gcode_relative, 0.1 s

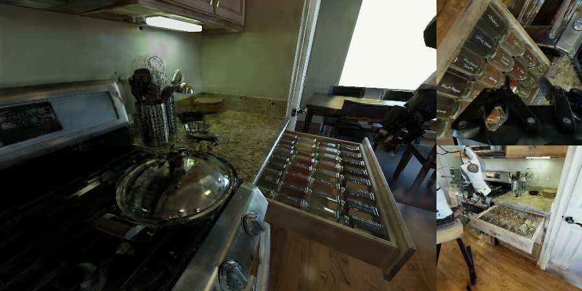R 381 -153 121, 21 52 -83, 26 79 56, 52. Camera 196 483 358, 79 -42 -46, -47 -88 -1

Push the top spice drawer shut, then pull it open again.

G91 G1 X-2.1 Y-12.1 Z-7.5 A1.1 B-0.2 C-1.1 S52.2
